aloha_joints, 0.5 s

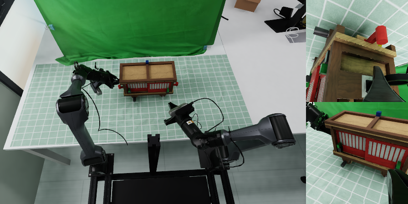R joints 87 68 -29 90 -58 -63, 200 -60 231, 86 40 -31, 44 -90 3, 0. L joints 9 110 -78 -48 57 -87, 434 228 120, 32 -59 -74, 86 51 -2, 34. Camera -170 45 951, 48 -3 -88, -5 -100 1
[0.163, 1.919, -1.355, -0.836, 0.988, -1.510, 0.34, 1.525, 1.190, -0.501, 1.571, -1.007, -1.100, 0.00]

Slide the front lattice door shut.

[0.122, 1.903, -1.332, -0.840, 0.949, -1.540, 0.00, 1.525, 1.190, -0.501, 1.571, -1.007, -1.100, 0.00]
